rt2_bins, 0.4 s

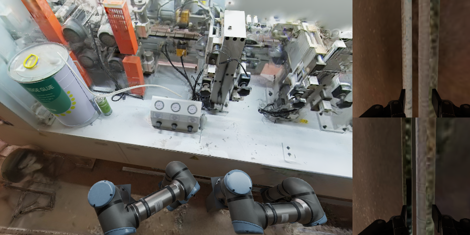R 56 -831 36, 64 -16 -75, -73 18 -66, 43. L 231 -124 35, 64 -16 -75, -73 18 -66, 43. Camera -181 -18 1687, 53 -3 -85, -8 -100 -1

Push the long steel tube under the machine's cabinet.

0 142 124 128 124 114 128 131 141 125 128 124 114 128 128
